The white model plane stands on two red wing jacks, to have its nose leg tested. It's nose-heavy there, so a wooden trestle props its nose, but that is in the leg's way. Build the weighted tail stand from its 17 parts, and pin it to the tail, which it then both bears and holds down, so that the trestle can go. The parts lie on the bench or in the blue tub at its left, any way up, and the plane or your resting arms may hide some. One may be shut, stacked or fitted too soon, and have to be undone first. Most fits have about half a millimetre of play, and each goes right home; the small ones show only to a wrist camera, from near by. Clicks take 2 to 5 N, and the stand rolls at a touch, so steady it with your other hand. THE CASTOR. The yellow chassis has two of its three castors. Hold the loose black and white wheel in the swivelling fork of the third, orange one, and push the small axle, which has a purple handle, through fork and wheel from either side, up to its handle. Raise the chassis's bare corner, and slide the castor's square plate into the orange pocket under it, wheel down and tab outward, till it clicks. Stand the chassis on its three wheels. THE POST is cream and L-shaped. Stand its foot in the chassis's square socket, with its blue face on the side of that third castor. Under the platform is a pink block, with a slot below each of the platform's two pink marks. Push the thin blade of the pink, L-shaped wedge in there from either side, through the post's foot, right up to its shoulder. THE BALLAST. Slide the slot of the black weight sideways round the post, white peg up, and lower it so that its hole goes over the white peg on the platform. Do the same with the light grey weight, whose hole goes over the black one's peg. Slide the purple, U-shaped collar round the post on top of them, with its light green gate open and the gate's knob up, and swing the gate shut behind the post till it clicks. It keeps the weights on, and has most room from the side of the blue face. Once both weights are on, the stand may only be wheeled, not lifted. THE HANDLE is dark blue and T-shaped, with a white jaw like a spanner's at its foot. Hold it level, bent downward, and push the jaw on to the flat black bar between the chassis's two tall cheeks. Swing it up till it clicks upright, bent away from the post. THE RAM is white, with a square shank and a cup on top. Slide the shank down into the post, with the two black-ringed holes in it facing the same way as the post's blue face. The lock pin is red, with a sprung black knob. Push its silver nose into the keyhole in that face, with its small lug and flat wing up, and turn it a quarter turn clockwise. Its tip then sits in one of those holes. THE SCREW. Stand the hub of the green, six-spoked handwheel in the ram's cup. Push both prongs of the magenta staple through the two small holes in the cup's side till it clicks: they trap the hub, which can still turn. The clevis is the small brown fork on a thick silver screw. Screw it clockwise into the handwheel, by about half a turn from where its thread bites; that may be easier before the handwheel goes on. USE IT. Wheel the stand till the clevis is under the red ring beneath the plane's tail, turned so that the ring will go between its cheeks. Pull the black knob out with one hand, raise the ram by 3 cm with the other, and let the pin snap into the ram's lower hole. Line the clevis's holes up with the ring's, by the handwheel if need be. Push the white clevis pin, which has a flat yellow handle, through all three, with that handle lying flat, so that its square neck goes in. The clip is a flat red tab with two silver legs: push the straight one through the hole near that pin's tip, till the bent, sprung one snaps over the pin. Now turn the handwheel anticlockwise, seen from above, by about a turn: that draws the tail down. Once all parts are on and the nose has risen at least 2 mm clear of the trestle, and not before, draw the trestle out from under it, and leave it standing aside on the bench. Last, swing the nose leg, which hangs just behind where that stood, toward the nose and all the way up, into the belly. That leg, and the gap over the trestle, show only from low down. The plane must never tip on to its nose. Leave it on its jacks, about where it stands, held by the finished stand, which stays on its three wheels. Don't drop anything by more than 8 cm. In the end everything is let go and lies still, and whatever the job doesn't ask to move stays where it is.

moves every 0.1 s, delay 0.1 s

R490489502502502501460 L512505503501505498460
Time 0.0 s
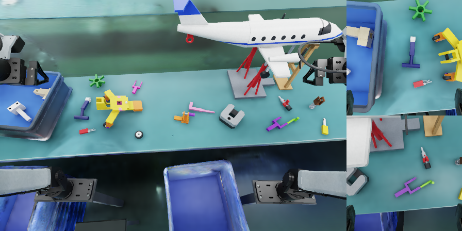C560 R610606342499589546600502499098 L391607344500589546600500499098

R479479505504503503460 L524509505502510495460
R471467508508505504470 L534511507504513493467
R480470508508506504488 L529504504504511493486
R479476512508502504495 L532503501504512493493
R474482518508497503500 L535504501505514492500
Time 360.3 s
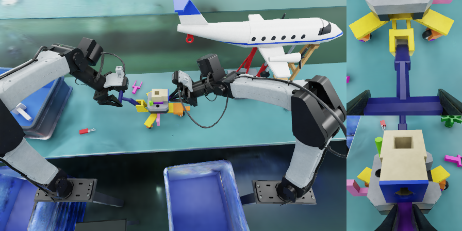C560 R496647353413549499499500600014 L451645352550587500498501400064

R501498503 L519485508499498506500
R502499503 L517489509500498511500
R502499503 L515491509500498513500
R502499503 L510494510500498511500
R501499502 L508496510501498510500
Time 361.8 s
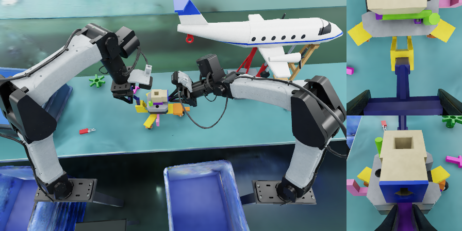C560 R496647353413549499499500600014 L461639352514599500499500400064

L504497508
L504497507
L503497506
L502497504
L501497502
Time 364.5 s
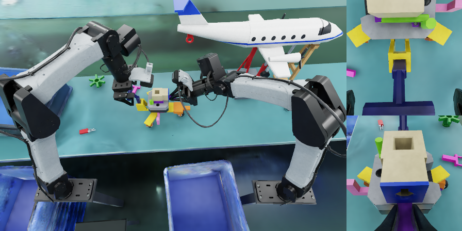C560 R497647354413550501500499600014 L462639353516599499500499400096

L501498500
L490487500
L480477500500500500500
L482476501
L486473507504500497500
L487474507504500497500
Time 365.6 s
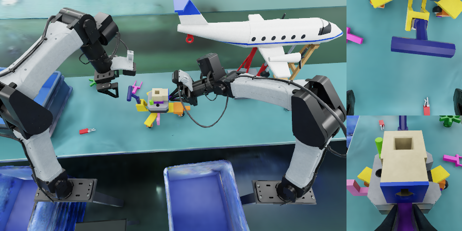C560 R497647354413550500500500600014 L447632358514599500516497401096

L473491512502484499500
L470492511501482500500
L467495511500480500500
L474497509500484500500
L470498509500482500486
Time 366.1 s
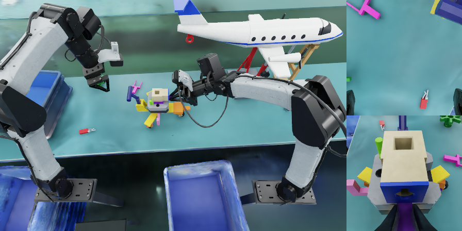C560 R497647354413549500500500600014 L435631363514599503539498408096

L467499509499480500486
L474498507500484500494
L470499509500482500500
L467501509500480501500
L461503510499476501500
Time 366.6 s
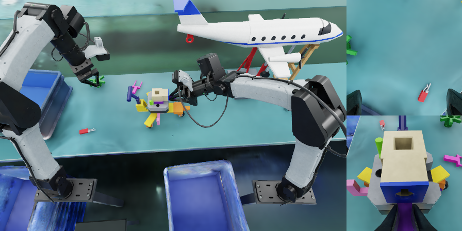C560 R497647354413549500500500600014 L423632367512599505559496420082

L457505510499473501500
L457506510498473501500
L458508508498473500500
L457510507497473500500
L457513507497473500500
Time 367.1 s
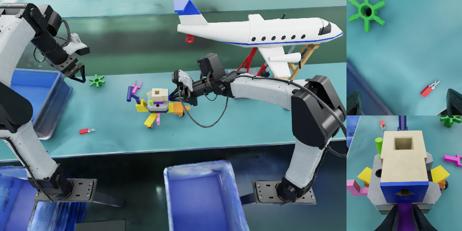C560 R497647354413549500500500600014 L405633370509599507583496445082

L457514505496474501500
L457517503495474501500
L456519502495474500500
L455521501495473500500
L455522499494473500500
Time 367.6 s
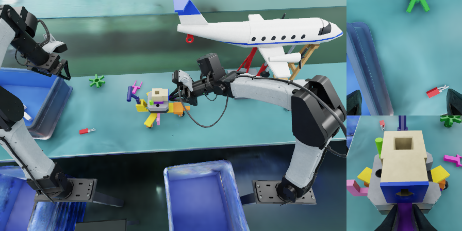C560 R497647354413549500500500600014 L388634371507599509597496477082

L456522498494473500500
L470519499495481500500
L470518498495482500500
L466518496495480499500
L472518498496484499500
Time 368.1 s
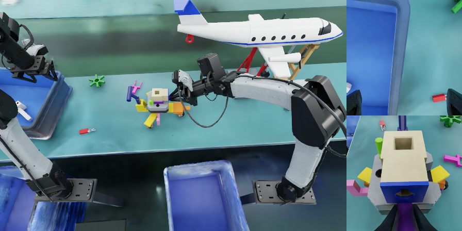C560 R497647354413549500500500600014 L373638369504600507600495507082

L467518497496482500500
L465518496496480500500
L472517497496484500500
L466519496496482500500
L464518496497481500500
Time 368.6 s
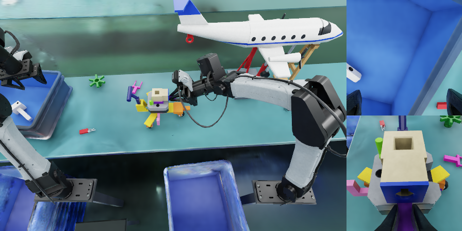C560 R497647354413549500500500600014 L361642366503600505595495531082

L468516497498483500500
L465517496498482501500
L463517496498481501500
L466518497498483500500
L462520496498483501500
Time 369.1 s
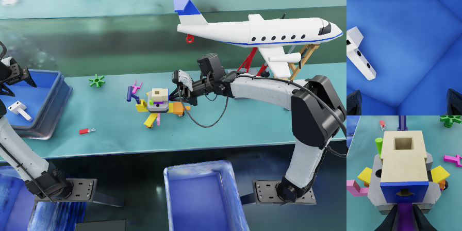C560 R497647354413549500500500600014 L348646363503600503585496552082

L462518498498483501500
L463517497499484501500
L473514499499488501500
L477512499499490501500
L479511500499492502500
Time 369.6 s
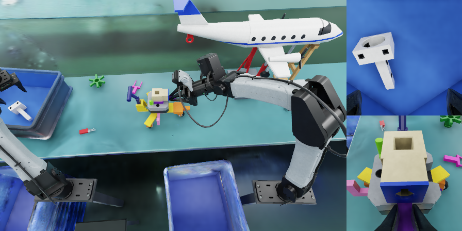C560 R497647354413549500500500600014 L337652360502600502573497568082

L478512499499492501500
L479512498499493501500
L481511499499494501500
L483510501499495501500
L484509501499495501500
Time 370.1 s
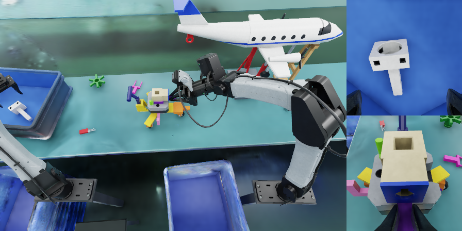C560 R497647354413549500500500600014 L332654358502600502567498574082

L484510500499495501500
L485510500499495501500
L486509501499496501500
L488508502
L490507502
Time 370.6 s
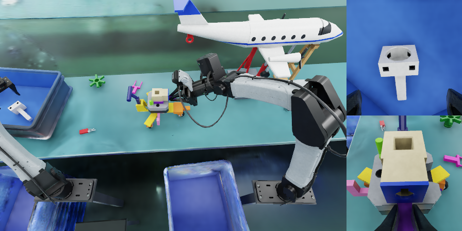C560 R497647354413549500500500600014 L329655357502600501563498578082

L492507502
L492507503
L492507502
L493506502
L496503500
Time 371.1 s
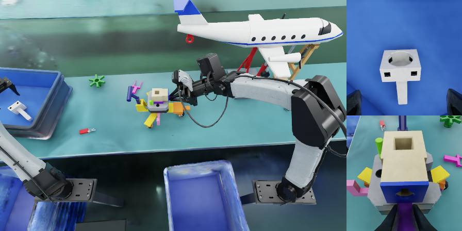C560 R497647354413549500500500600014 L327656358501600501562499578082

L498500501
hold
hold
hold
hold
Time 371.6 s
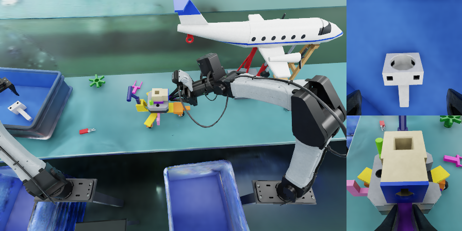C560 R497647354413549500500500600014 L326657358501600501562499579082

L500509501
L500516502
L502516500
L506520495497500498500
L506520495497500498500
L507519494497500498500
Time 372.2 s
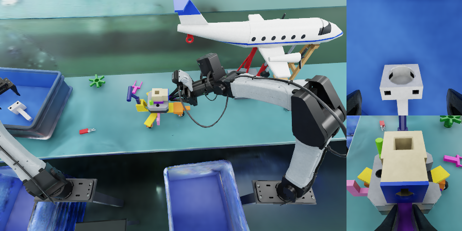C560 R497647354413549500500500600014 L325660360498600503562499579082

L507515495497500498500
L507514495497500498500
L507513495497500498500
L507515494497500498500
L507513494497500498500
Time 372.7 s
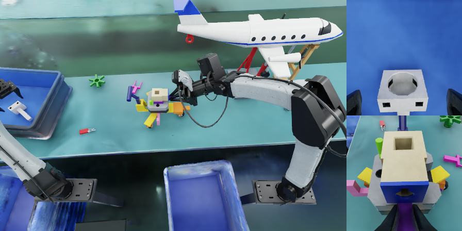C560 R497647354413549500500500600014 L325664360498600502561499579082

L507511494497501497500
L507510495498501498500
L507510496498501498500
L508509495498501497500
L507506496498501498500
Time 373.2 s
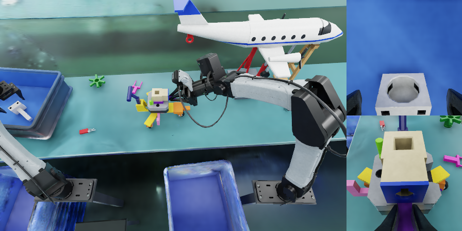C560 R497647354413549500500500600014 L325666359498600502561500579082

L507506496498501498500
L507506496498501498500
L507506496498501498476
L506504496498501498476
L503501498499500499488
L502500499
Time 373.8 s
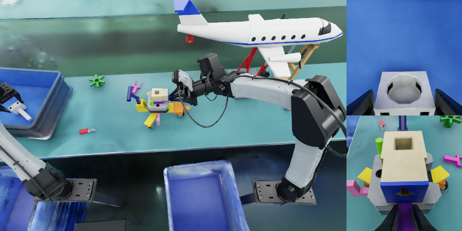C560 R497647354413549500500500600014 L326668358500600500561500579058

L502500499
hold
L501499500500500500478
L501499500500500500478
L500499500500500500489
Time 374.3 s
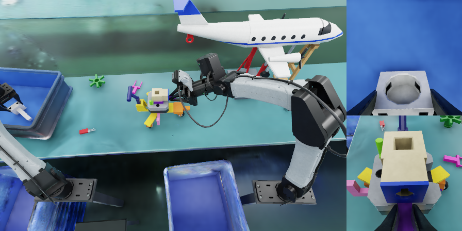C560 R497647354413549500500500600014 L326668358500600500561500579048

L500499500500500500489
L500499500500500500489
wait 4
R500499500501505500490 L502484500
R499498500501510500490 L504470499500501499490
R501500499500513500490 L501458511504502502490
R503499493498513499490 L495452525509504505490
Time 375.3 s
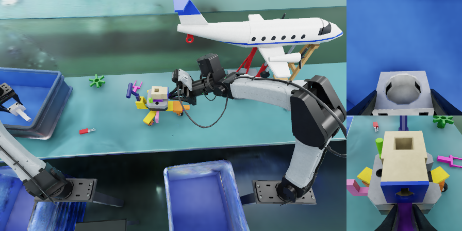C560 R496647356413548506505498600014 L328664356503600497561501579048

R505499489498511499490 L497459527510505505490
R505499489498511498490 L502466529510506505490
R506500491499511498490 L507472530509508504490
R507500492499511498490 L511470532509509504490
R507500494499509498490 L509478526508508503490
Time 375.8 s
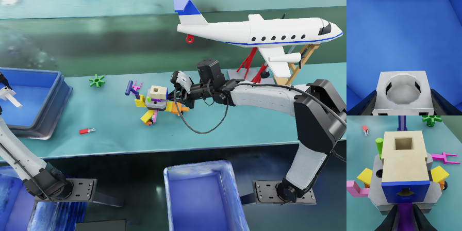C560 R495647355414548515517499599014 L327648365494600507565498576048

R508500494499509498490 L515480526508509504490
R508500493500510499490 L521481526507511504490
R507500492500511499490 L528475530508513506490
R507500493500509498490 L521474526508510506490
R507500495500507498490 L521470524509510507490
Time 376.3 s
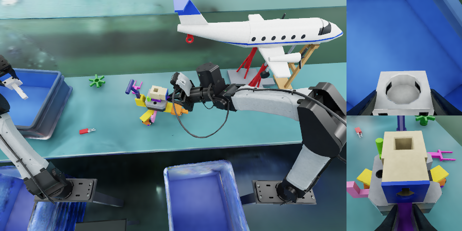C560 R495647354415548522525500597014 L335643374492599513573497568048

R508500496500505498490 L523465525511510508490
R509500496500504498490 L527463526511511510490
R508500496500504499490 L523463520510510509490
R506500497500503499490 L525463516510510509490
R504500499 L526464516510510509490
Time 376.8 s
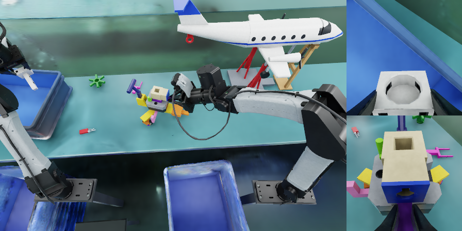C560 R496647353417549525529500596014 L346638384489597521582497558048

R502501500 L530465516510510510490
L526470512508509508490
L528472510507509508490
L529472510508509508490
L533470511509510509490
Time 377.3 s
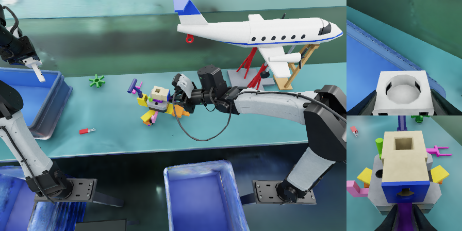C560 R497647352417549526530500596014 L357632390484594531588499548048

L527471508508508507490
L528470506508508507490
L529470506509508507490
L534469506510510508490
L528471504508508506490
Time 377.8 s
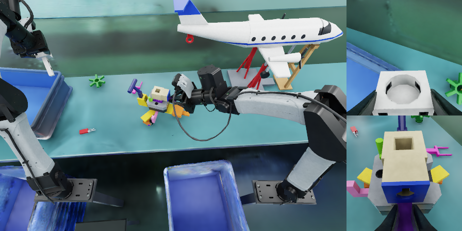C560 R497647352417549526530500596014 L370626395482590539593502538048

L528471502508508506490
L530471502509508507490
L536467502511509507490
L529470500510508506490
L527470498510507505490
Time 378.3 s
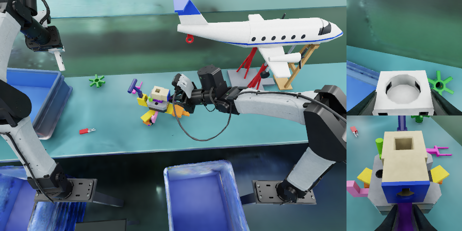C560 R497647352417549526530500596014 L385621398483586548596505526048

L529471497510508505490
L535469497510509506490
L529472496509508505490
L528471495510507505490
L528471493510507505490
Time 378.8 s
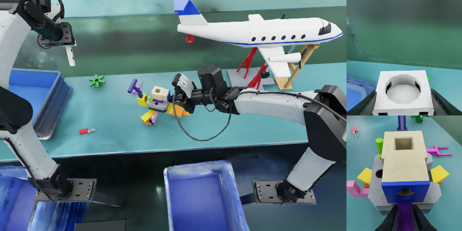C560 R497647352417549526530500596014 L399615398485581557598507516048

L534469492511508505490
L527472493510507503490
L526472491510507503490
L528472489510507503490
L535470487511508504490
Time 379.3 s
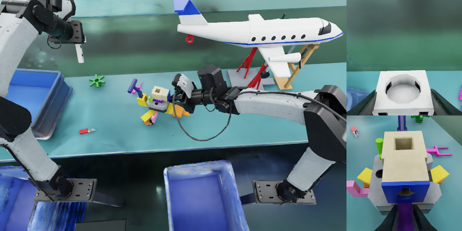C560 R497647352417549526530500596014 L411610397489575565599509507048

L527472489510507503490
L524472487510506502490
L525472485511506502490
L532470483512508502490
L525473485510506502490
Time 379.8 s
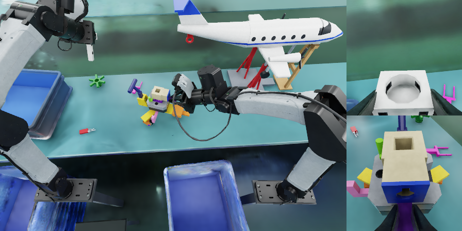C560 R497647352417549526530500596014 L426605393495568573599510498048

L523473484510506501490
L523474482511506501490
L531472478512508501490
L522474482510506501490
L520473481510506500490
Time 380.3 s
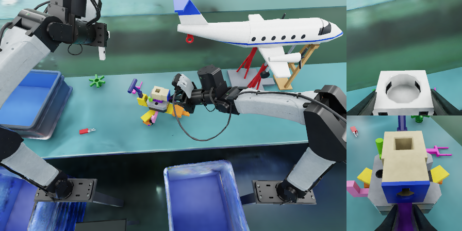C560 R497647352417549526530500596014 L439599387503561579599511488048

L521474479511506499490
L528472474511507499490
L519475479509506499490
L517475479510505499490
L519476476511505498490
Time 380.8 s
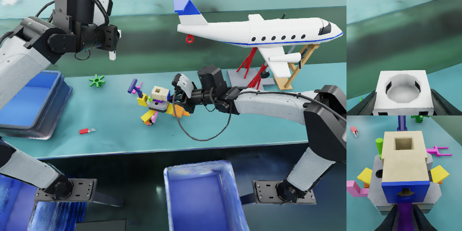C560 R497647352417549526530500596014 L451593380512553584597511479048

L526474471512507498490
L517477477510505498490
L515477477510504497490
L517478475511504496490
L524478469512506495490
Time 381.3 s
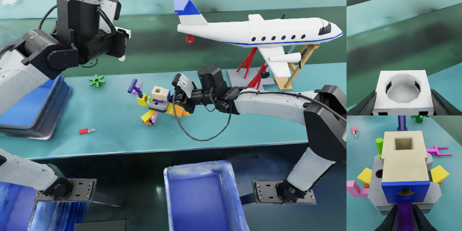C560 R497647352417549526530500596014 L461588371521543588595510472048

L515480476510504496490
L514484477510503495490
L517487475511503494490
L524489469511504493490
L513490478508502495490
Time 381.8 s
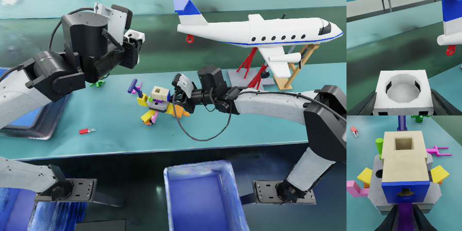C560 R497647352417549526530500596014 L473585361533529590593506464048

L510502487506498495490
L511512493507496493490
L517521492506496493490
L513531494503495495490
L510535497501494497490
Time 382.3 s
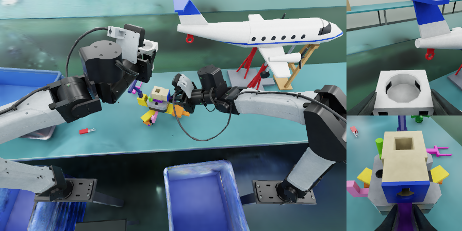C560 R497647352417549526530500596014 L482589356536517592593501464048

L509539499500494499490
L508535500500495499490
L504522500500496499490
L501517500500497500490
L500513499
